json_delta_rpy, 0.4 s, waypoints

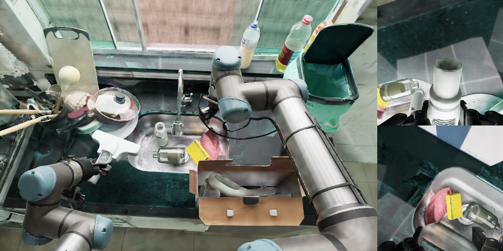R 633 -63 362, 0 0 -100, -52 85 0, 74. L 455 344 299, 48 -14 -87, 28 96 0, 44. Camera 185 15 1135, 47 2 -88, 5 -100 0

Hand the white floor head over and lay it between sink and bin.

{"right": {"position": {"x": -34.0, "y": 107.9, "z": 128.4}, "rotation": {"roll": 0.0, "pitch": 0.1, "yaw": 2.1}}, "left": {"position": {"x": 9.1, "y": -136.0, "z": 140.2}, "rotation": {"roll": 0.1, "pitch": 0.0, "yaw": -25.9}, "grip": 0.04}}
